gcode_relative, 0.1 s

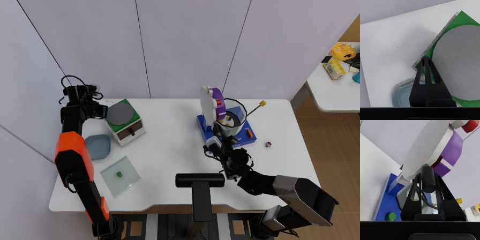R 320 -116 241, 98 19 -4, 17 -74 65, 20. L 457 371 183, 65 -16 -75, -24 -97 0, 0. Camera -81 49 943, 53 -2 -85, -1 -100 2

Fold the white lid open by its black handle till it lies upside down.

T1 G91 G1 X-1.4 Y6.6 Z-3.1 A-3.5 B-1.6 C0.9 S0.0
